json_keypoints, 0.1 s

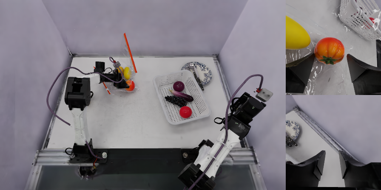R 189 -492 246, 66 -66 -35, -71 -71 0, 34. L 453 121 63, 16 -94 -30, -75 -31 58, 84. Camera -170 2 944, 52 1 -86, 0 -100 -1
{"right": {"points": [109.1, -412.4, 288.5, 207.9, -472.4, 246.4, 169.8, -510.7, 246.3]}, "left": {"points": [433.6, 233.3, 99.3, 414.0, 104.2, 93.5, 492.1, 136.9, 33.1]}}

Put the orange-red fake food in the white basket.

{"right": {"points": [109.0, -412.3, 288.2, 208.0, -472.3, 246.4, 169.7, -510.8, 246.3]}, "left": {"points": [432.7, 221.1, 91.0, 415.5, 91.7, 82.3, 493.0, 127.4, 22.4]}}
